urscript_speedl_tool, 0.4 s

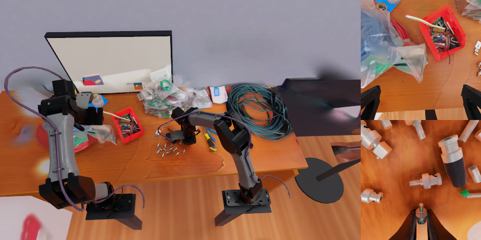R 54 964 501, 2 100 -2, -12 2 99, 11. L -361 680 458, -2 90 44, 100 0 4, 90. Camera 977, 1 83 56, 100 -1 0

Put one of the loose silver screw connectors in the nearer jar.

speedl(in_tool([0.000, -0.001, 0.000, 0.00, 0.00, 0.00]), a=5) # right
rq_move(255) # right
speedl(in_tool([0.000, 0.000, 0.000, 0.00, 0.00, 0.00]), a=5) # left
rq_move(0) # left
